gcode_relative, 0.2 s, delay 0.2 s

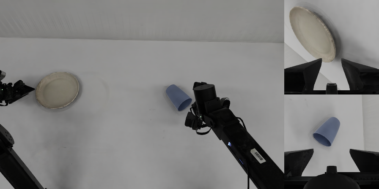R 395 -180 134, 64 9 -77, 77 -16 62, 88. L 459 510 57, 50 -44 -75, -15 80 -58, 45. Camera 12 -10 881, 48 3 -88, 4 -100 -1

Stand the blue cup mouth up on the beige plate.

T1 G91 G1 X21.0 Y16.8 Z-7.1 A2.0 B8.5 C-12.4 S88.2
T2 G91 G1 X-0.5 Y0.1 Z0.9 A0.1 B-0.2 C0.0 S44.1
